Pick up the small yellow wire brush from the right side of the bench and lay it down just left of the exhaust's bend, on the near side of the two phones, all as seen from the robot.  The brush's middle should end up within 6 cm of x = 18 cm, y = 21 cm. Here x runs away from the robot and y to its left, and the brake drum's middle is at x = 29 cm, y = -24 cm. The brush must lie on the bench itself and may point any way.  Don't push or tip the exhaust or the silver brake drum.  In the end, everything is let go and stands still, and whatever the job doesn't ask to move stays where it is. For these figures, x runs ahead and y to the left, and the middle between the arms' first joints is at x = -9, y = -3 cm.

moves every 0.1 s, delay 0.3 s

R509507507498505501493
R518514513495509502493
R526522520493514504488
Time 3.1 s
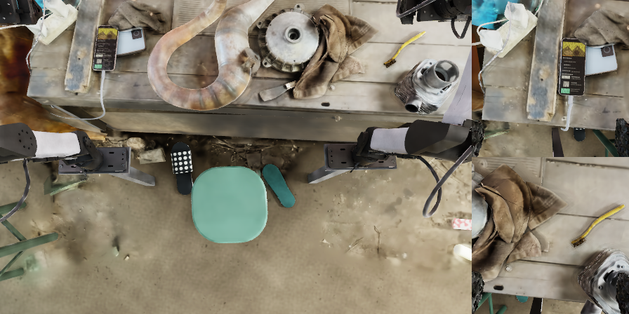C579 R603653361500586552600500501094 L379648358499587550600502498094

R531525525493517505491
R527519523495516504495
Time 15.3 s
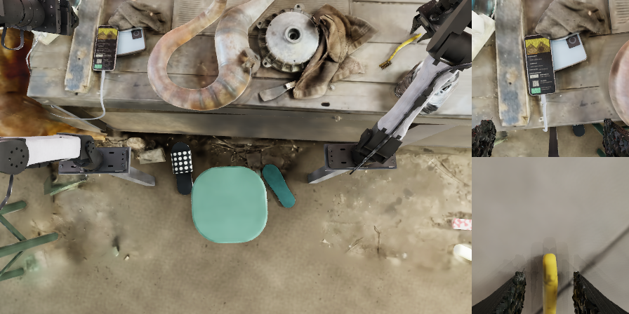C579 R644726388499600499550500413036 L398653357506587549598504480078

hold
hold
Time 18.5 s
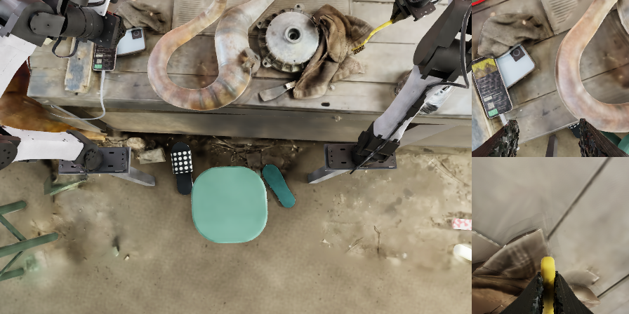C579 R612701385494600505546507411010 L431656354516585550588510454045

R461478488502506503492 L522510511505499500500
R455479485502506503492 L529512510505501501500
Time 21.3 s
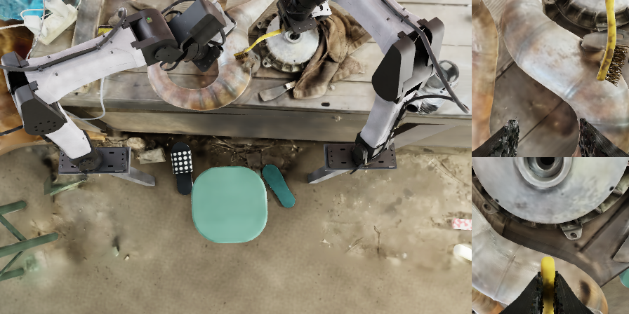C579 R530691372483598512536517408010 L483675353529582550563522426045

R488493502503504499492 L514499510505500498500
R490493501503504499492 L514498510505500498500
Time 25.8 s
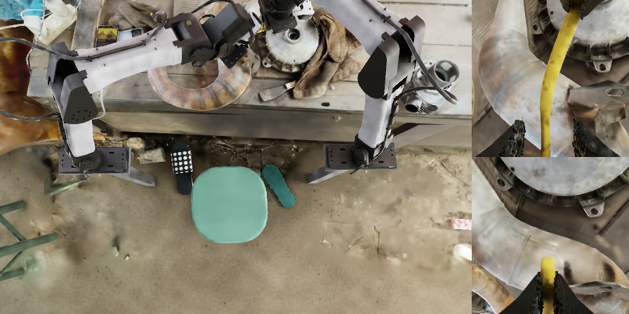C579 R520689372484598515532520408010 L498685362531579553561527425037

L502499500
L502499499
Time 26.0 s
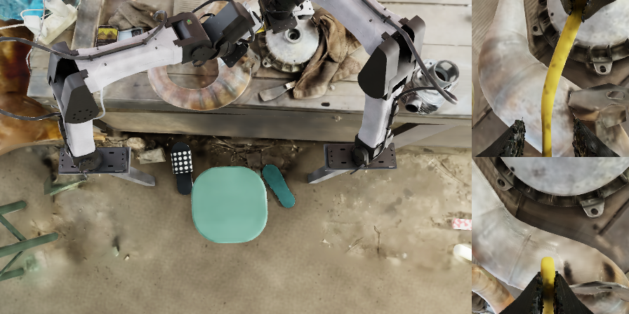C579 R520689372484598515532520408010 L498685363532579553561526425037

hold
hold
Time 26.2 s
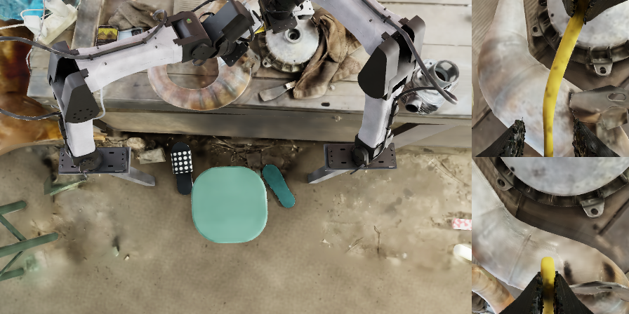C579 R520689372484598515532520408010 L499685363532579553561525425037

hold
L500500500500500500464
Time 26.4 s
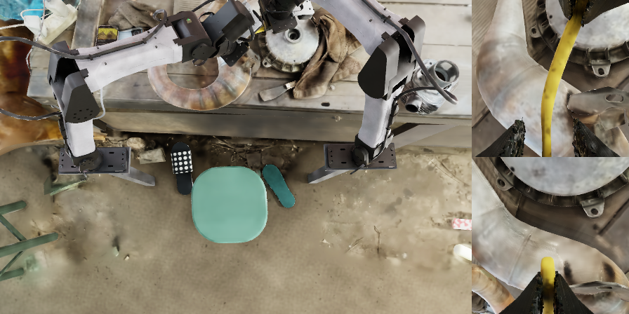C579 R520689372484598515532520408010 L499685363533579552561525425037

L500500500500500500464
L500501500500500500487
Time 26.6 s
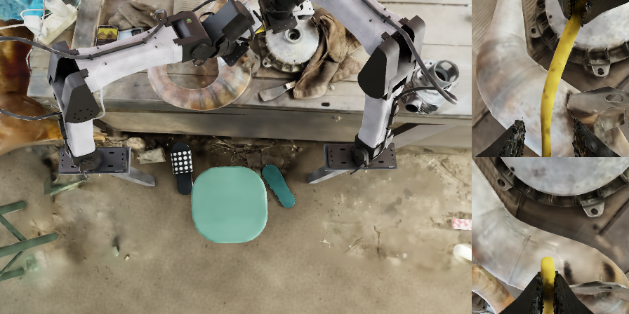C579 R520689372484598515532520408010 L499685363533579552561525425037

L500500500500500500495
L500500500500500500495
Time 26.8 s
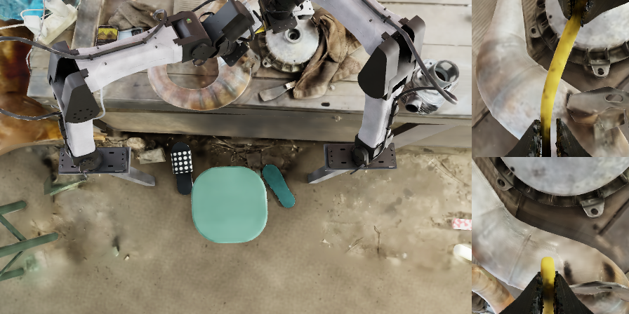C579 R520689372485598515533520408010 L499685363533579552561525425006

L500500500500500500495
hold
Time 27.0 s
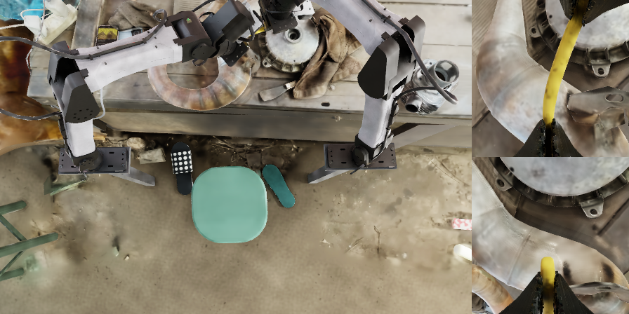C579 R520689372485598515533520408010 L499685363533579552561525425006

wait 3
R500500500500500500537
R500500500500500500537
R500500500500500500525
hold
hold
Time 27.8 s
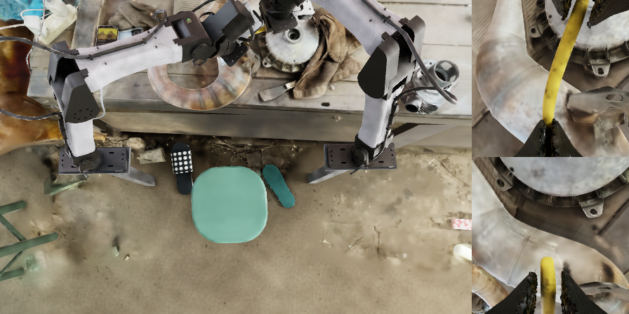C579 R520689372485598515533520408044 L499685363533579552561525425006

hold
R506488498500503500500 L491501499
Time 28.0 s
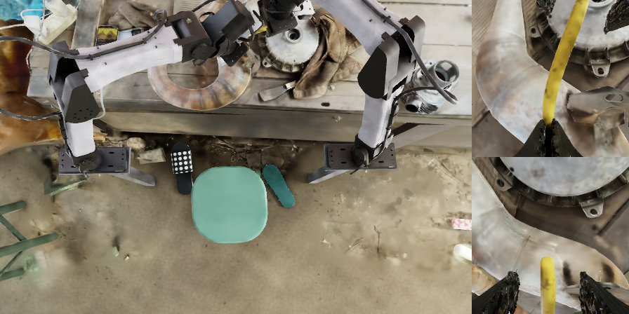C579 R520689372485598515533520408045 L499685363533579552561525425006

R512476495500505500500 L481501498500499499495
R520472493500507500500 L466502496499496499495
R529472489499508499500 L454495493499493497495
R535472486499508499500 L451481494501491493495
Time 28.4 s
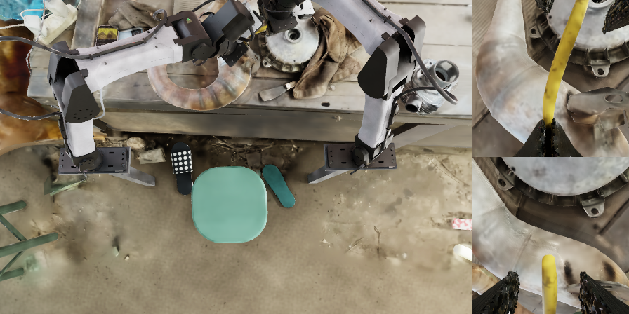C579 R519687373484597516531521407045 L498687363533579552561525425006

R532475488500507499500 L465474495502493491495
R536479488500507499500 L466477495502492491495
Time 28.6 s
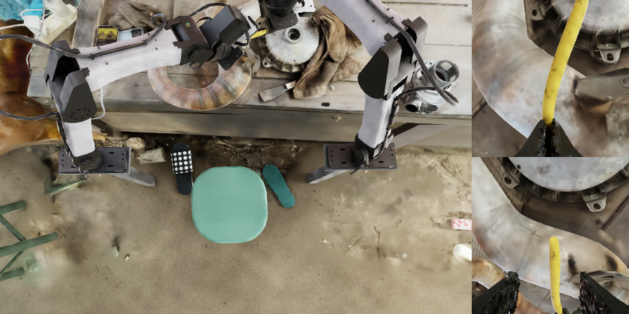C579 R520684372484597516529520407045 L491692363527582550562525425006

R540487486498507498500 L463486494501491493495
R545491485498508497500 L453494491499490494495
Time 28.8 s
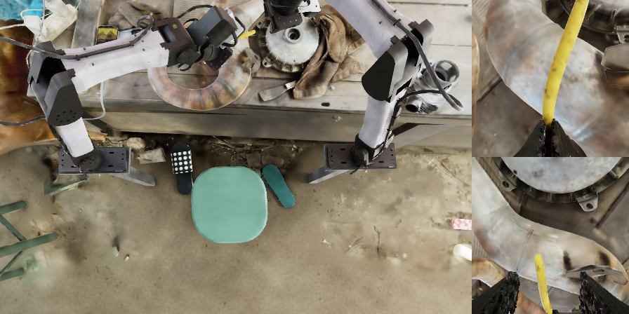C579 R523680371483597518526522406045 L484689362528581552566524428006

R537492487498506497500 L462491493499492495495
R536492486499506498500 L462489494500492494495
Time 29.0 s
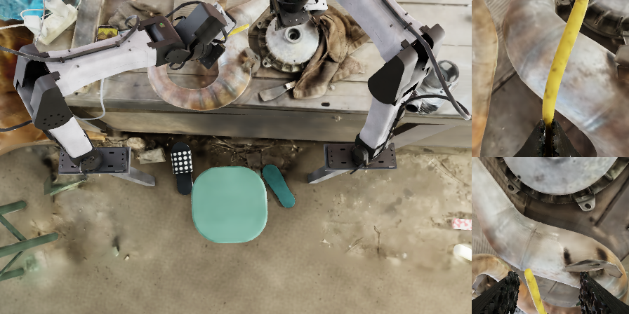C579 R527678370483597518524522405045 L480688362528580554569522431006

R537494486499506498500 L461490493500492493495
R544496485498508498500 L452495489499491494495
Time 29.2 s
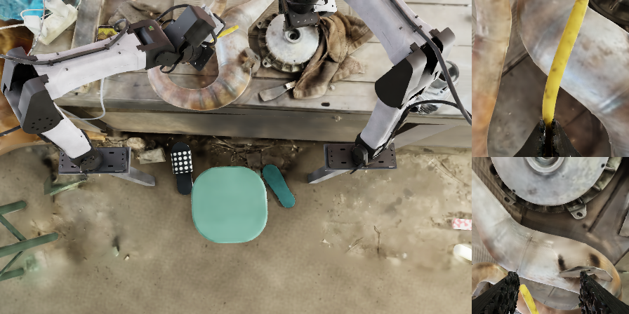C579 R532677369484597518520521404045 L473689362526580554573521434006

R536495488499506498500 L462493491499492495495
R524496490499504498500 L464493492500492494495
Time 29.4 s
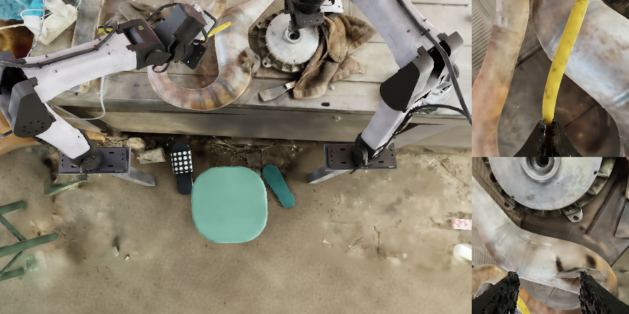C579 R535676367485597518518521404045 L468688362526580555575519437006

R514499490 L462497490499492494495
R512501491 L452502488498491495495
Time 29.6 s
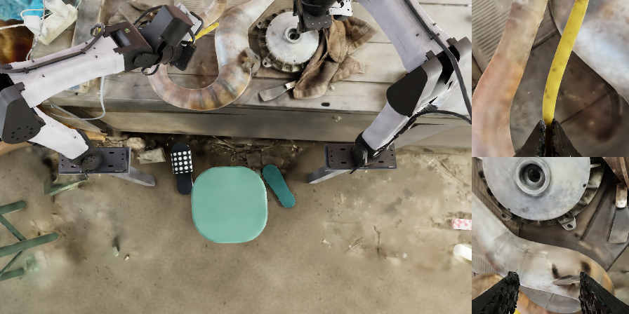C579 R540675367486597519514521403045 L461688361524580555579517441006

R512501491 L463499491499493495495
R512501491 L464499490500493495495
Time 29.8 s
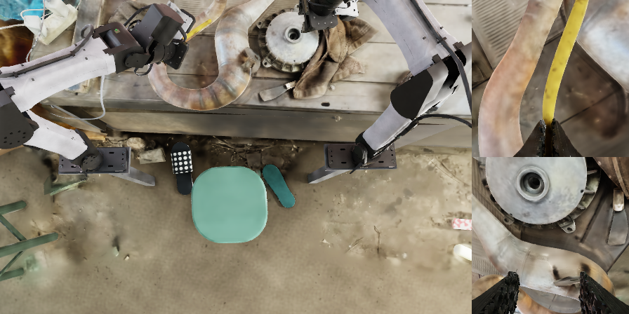C579 R541675367485597520514522403045 L457688361524580556581515444006

R511500492 L462504489499493495495
R509498495 L455508487498492495495
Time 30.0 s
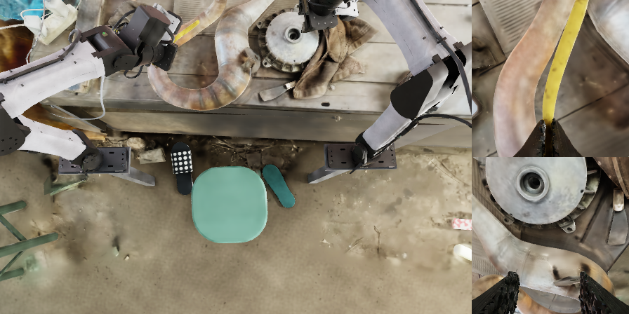C579 R541675366486597519514521403045 L449688361522579557584513448006

R506498498 L466504490499493495495
R503500500 L469507490500494495495
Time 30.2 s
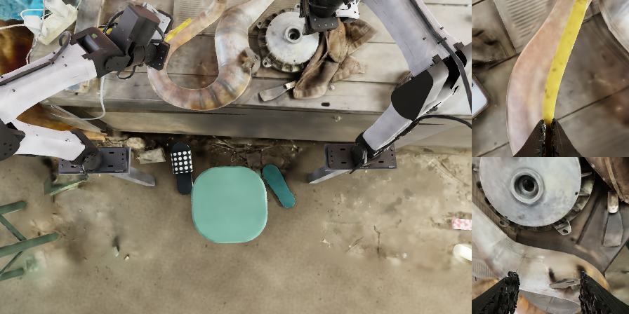C579 R542675365487598517513519403045 L445689360522580557586512451006

R502501501 L468513489499494495495
R501502501 L460520488498492495495
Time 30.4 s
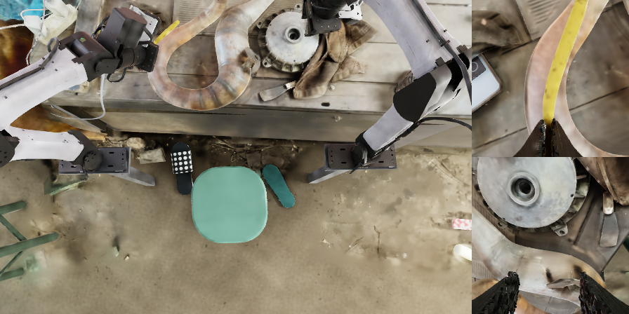C579 R543674364487597518513520403045 L437690360519580557589510456006

R500501501 L471513490500495496495
R500501501 L479518492501498497495
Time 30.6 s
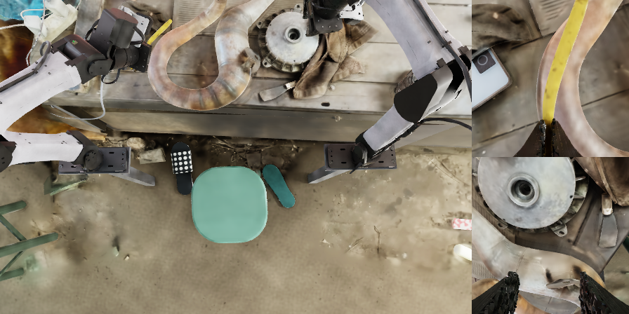C579 R544674364487598518513520403045 L433692359519580557591507459006

L484525493502500497495
L479534492
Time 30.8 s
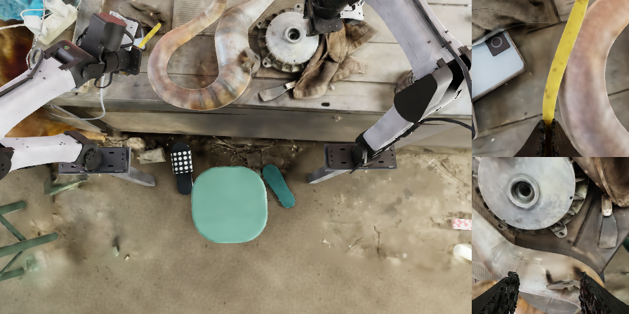C579 R544675364488598518513519403045 L426695358516581557594506466006

L485524494
L494521497504503498495
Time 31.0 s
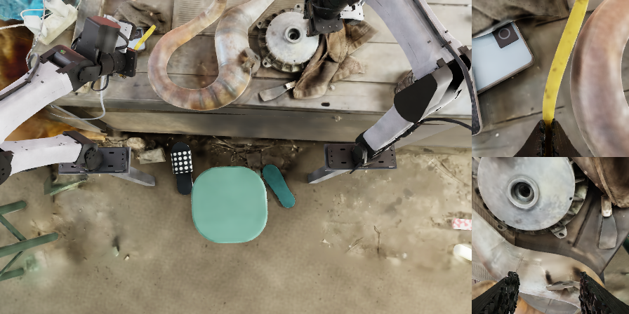C579 R544675364488598518513519403045 L423699358516581556594505467006

L500520501505503497495
L499526499504503498495
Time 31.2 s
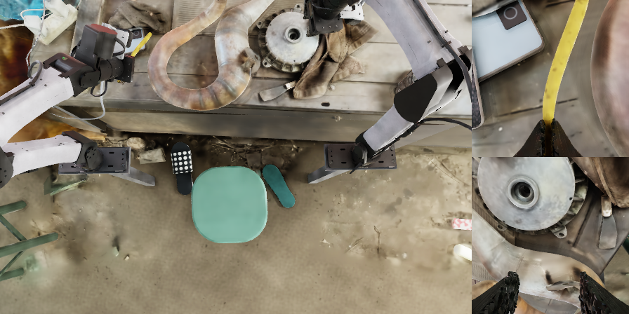C579 R544675364488598518513519403045 L419706356514583554595504469006

L498527498503502499495
L499523498503503499495
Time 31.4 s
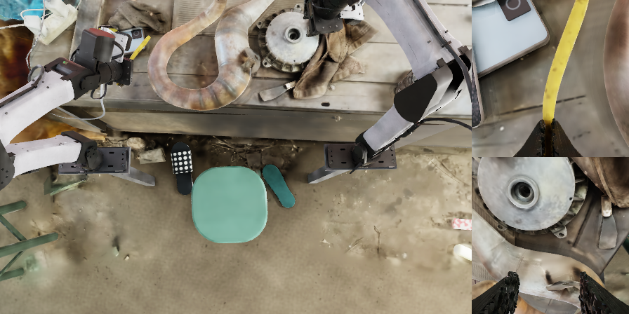C579 R544675364488598518513519403045 L419708356516581556595504468006

L500518499503503499495
L500514500503502499495
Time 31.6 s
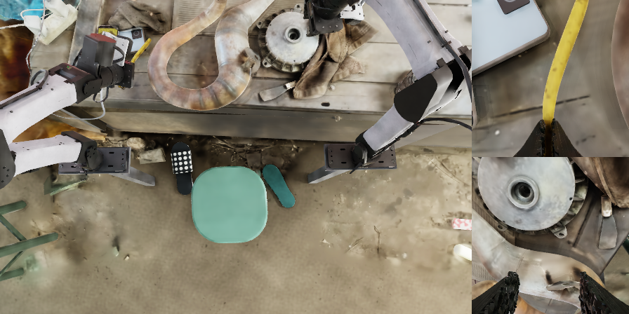C579 R544675364488598518513519403045 L418713356516581556595503468006

L501512499
L500512497
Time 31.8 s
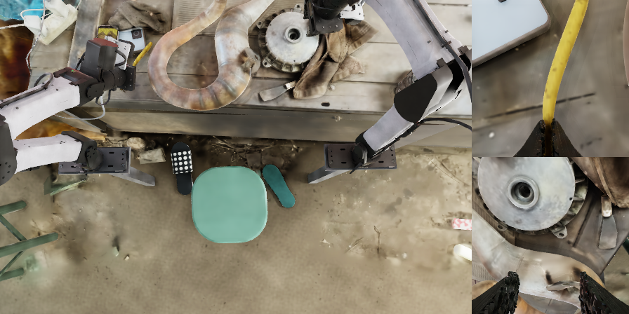C579 R544675364488598518513519403045 L418716356517581557595503468006

L499512495
L499513494
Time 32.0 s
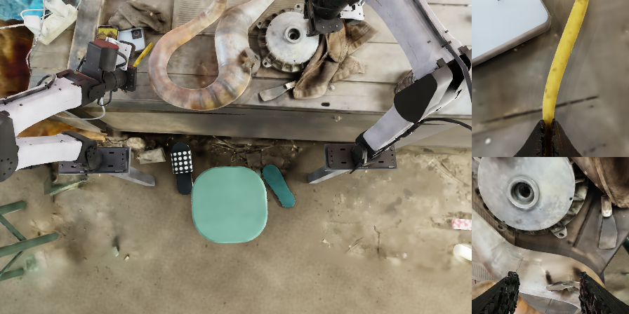C579 R544675364488598518513519403045 L418718357517580557595503468006

L499514494
L499511494
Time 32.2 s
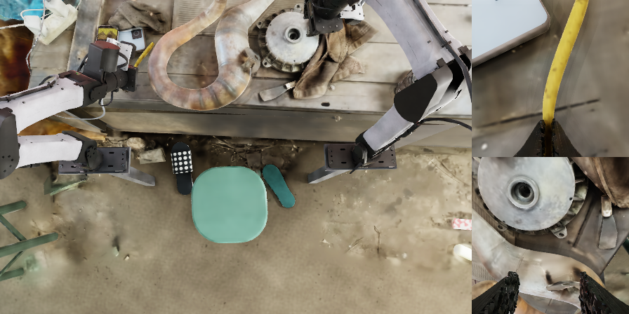C579 R544675364488598518513519403045 L419719357517580558595503468006

L498508494
L498505494
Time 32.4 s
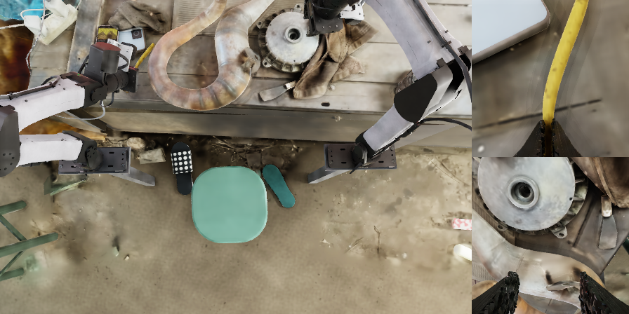C579 R544675364488598518513519403045 L419720357517580558595503468006

L498505493
L498506492
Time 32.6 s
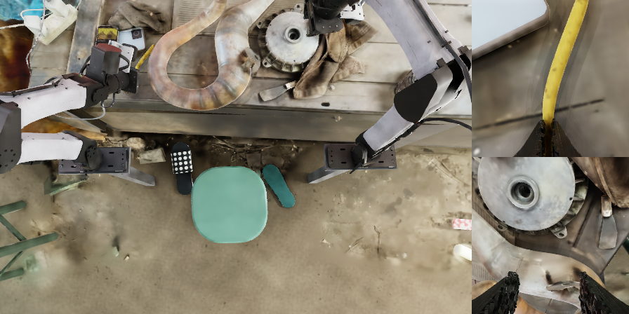C579 R544675364488598518513519403045 L419721358518579558595503468006

L497506491
L498505493
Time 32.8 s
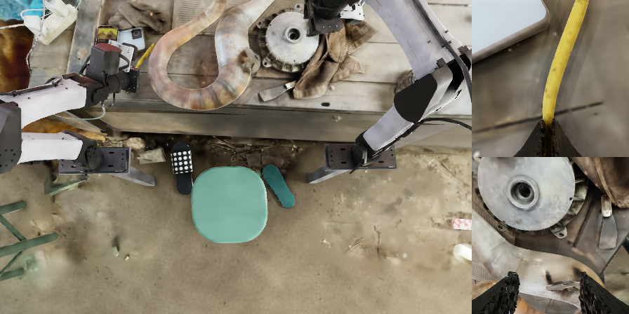C579 R544675364488598518513519403045 L419721358518579559595503468006

L499501497
L500497500
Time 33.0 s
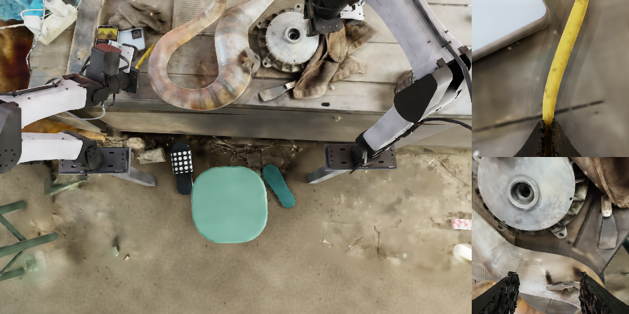C579 R544675364488598518513519403045 L418722357517580558594503467006

L500497500
L500497500
